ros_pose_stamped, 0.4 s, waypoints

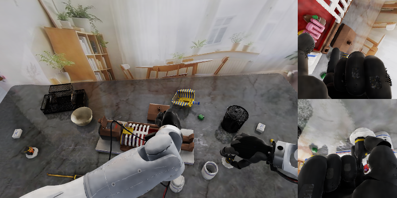R 355 -305 66, -22 44 -87, -90 -45 0, 17, tips -9 -136 214, 2 -153 194, -6 -114 116, 1 -118 100, 4 -112 83. L 460 -60 107, 14 29 -95, 96 -26 6, 43, tips -25 142 199, -13 188 192, -14 134 98, -5 130 90, 3 129 80. Camera 93 -19 711, 66 1 -75, -1 -100 -2
right_pose: {position: {x: 0.3553, y: -0.3048, z: 0.0658}, orientation: {x: -0.822, y: 0.509, z: 0.219, w: 0.134}}
right_gripper: {position: 0.0171}
right_thumb: {thumb_x: -0.0091, thumb_y: -0.1362, thumb_z: 0.2139}
right_index: {index_x: 0.0016, index_y: -0.1532, index_z: 0.1943}
right_middle: {middle_x: -0.0059, middle_y: -0.1144, middle_z: 0.1159}
right_ring: {ring_x: 0.0011, ring_y: -0.1177, ring_z: 0.0998}
right_little: {little_x: 0.0039, little_y: -0.1124, little_z: 0.0830}
left_pose: {position: {x: 0.4595, y: -0.0601, z: 0.1069}, orientation: {x: -0.780, y: -0.605, z: -0.144, w: 0.071}}
left_gripper: {position: 0.0427}
left_thumb: {thumb_x: -0.0253, thumb_y: 0.1416, thumb_z: 0.1989}
left_index: {index_x: -0.0135, index_y: 0.1884, index_z: 0.1916}
left_middle: {middle_x: -0.0136, middle_y: 0.1342, middle_z: 0.0981}
left_ring: {ring_x: -0.0049, ring_y: 0.1296, ring_z: 0.0904}
left_little: {little_x: 0.0031, little_y: 0.1285, little_z: 0.0801}

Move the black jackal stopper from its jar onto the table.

right_pose: {position: {x: 0.3511, y: -0.3140, z: 0.0553}, orientation: {x: -0.819, y: 0.513, z: 0.218, w: 0.135}}
right_gripper: {position: 0.0000}
right_thumb: {thumb_x: -0.0092, thumb_y: -0.1370, thumb_z: 0.2136}
right_index: {index_x: 0.0016, index_y: -0.1534, index_z: 0.1945}
right_middle: {middle_x: -0.0059, middle_y: -0.1144, middle_z: 0.1160}
right_little: {little_x: 0.0039, little_y: -0.1125, little_z: 0.0829}
left_pose: {position: {x: 0.4551, y: -0.0654, z: 0.0984}, orientation: {x: -0.779, y: -0.601, z: -0.161, w: 0.075}}
left_gripper: {position: 0.0423}
left_thumb: {thumb_x: -0.0257, thumb_y: 0.1411, thumb_z: 0.1991}
left_index: {index_x: -0.0137, index_y: 0.1886, index_z: 0.1917}
